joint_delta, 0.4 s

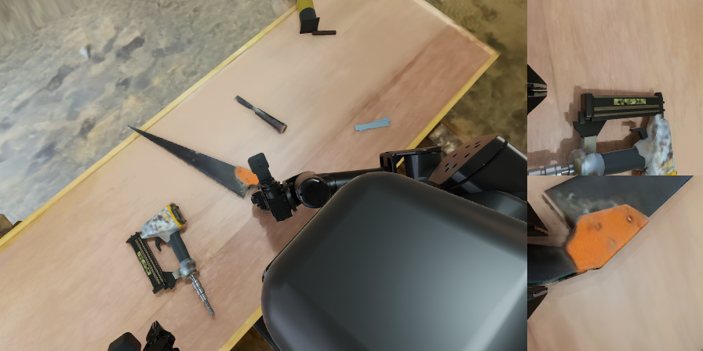R joints 0 -28 49 -107 -85 17 -78, 310 -109 19, 33 -12 -94, -34 -94 0, 49. L joints 69 46 25 -137 53 36 14, 232 355 115, 57 -8 -82, -16 -99 -1, 0. Camera 166 39 904, 20 -20 -96, -70 -71 0

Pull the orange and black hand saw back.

R653432491388578455517476
